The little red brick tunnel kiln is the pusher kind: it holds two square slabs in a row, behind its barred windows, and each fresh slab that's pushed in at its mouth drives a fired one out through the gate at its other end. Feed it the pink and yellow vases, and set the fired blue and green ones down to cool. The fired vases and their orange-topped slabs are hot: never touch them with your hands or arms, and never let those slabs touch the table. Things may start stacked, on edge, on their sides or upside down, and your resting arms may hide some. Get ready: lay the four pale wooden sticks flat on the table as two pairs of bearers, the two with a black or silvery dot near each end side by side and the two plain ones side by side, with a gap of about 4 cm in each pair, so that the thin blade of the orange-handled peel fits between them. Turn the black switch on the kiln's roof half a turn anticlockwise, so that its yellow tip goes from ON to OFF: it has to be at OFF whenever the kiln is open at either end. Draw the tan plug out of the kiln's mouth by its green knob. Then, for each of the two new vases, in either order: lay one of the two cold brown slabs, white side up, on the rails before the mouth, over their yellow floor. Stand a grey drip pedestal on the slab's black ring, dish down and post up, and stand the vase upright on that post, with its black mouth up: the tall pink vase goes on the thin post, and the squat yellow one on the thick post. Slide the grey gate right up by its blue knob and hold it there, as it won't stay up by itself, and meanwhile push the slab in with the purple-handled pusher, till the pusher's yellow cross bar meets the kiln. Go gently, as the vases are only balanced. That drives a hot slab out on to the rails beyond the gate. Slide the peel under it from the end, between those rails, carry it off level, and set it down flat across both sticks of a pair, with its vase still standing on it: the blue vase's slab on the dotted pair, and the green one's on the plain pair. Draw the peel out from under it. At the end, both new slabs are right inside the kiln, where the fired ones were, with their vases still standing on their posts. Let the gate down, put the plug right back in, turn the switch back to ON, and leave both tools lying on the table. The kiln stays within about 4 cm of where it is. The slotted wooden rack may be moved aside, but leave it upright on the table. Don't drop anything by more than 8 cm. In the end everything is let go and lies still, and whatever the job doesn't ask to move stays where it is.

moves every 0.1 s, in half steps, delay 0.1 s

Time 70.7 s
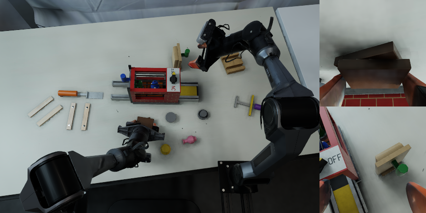C570 R536673359441578523545508589082 L491713308511578561402500518063

R470462443496510518500 L496502497
R468458441497510518500 L496478497500498500490
R469458435497512520500 L496456497498498498490
R472462442497510518500 L498448498
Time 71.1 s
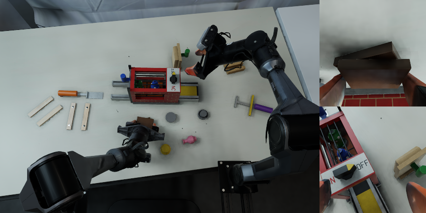C570 R532668348436573523549515586082 L490713307510579561402499517063

R470462441497510520500 L502446498498494486490
R468460437497510520500 L506446497496488473490
R472464442497510518500 L508452499494488471490
R472464440499508520500 L509456495491488466490
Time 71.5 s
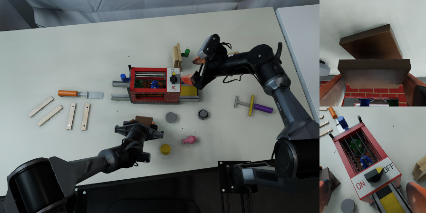C570 R528662338430567525551522583082 L490705306514579560401507514063

R471462435499508522500 L505462491489486466490
R472466442499508520500 L505466491490488468490
R470464439499506520500 L507464491490488468490
R471464435499506520500 L507460491491486464490
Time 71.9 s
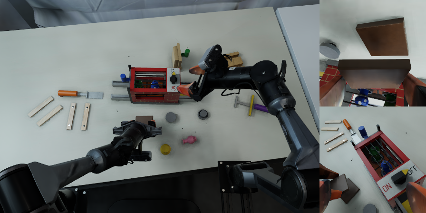C570 R524656327425560527551528581082 L491700305522579557403523506063

R474468440499504520500 L507464491491488466490
R472468438499502520500 L509462491491488466490
R471466433499500522500 L509460491491486464490
R474468438499500520500 L507462491491488466490
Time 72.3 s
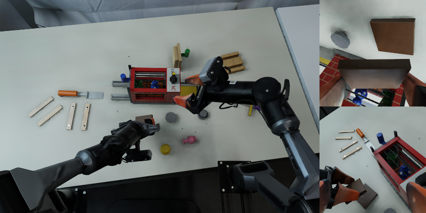C570 R519652316419552528549533581082 L491696304531578555408538497063

R475468436499498522500 L507460491491488464490
R471468431497496524500 L510458489491488462490
R474470438497496522500 L509460491493490465490
R473470436495494522500 L511458491491488462490
